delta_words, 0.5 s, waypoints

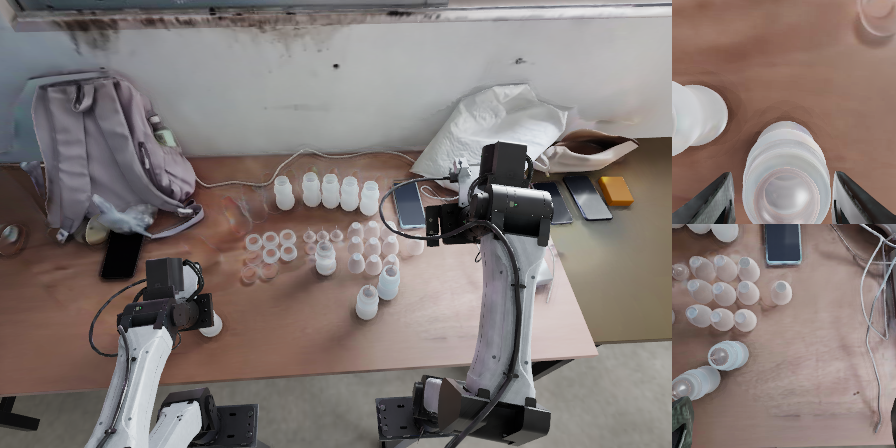R 216 608 393, 0 88 48, 100 -2 4, 98. L -308 822 318, -6 91 40, 99 0 14, 49. Camera 933, -1 83 55, 100 1 0

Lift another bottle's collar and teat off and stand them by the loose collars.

R right 0 tipaway 0 L up 1 away 1 tipaway 0 close 17
